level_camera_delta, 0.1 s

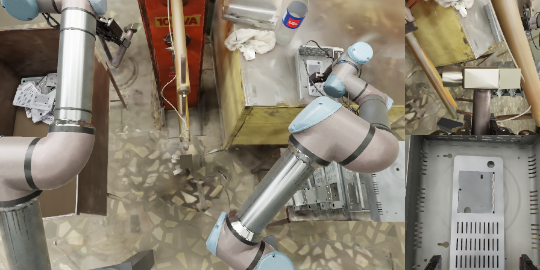R 593 1093 584, 4 99 13, 100 -4 -3, 87. L -206 770 536, 68 69 -25, 59 -72 -36, 22. Camera 1147, 5 95 29, 100 -5 0

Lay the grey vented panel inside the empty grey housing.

R501490501501500500501 L500500500500500500478
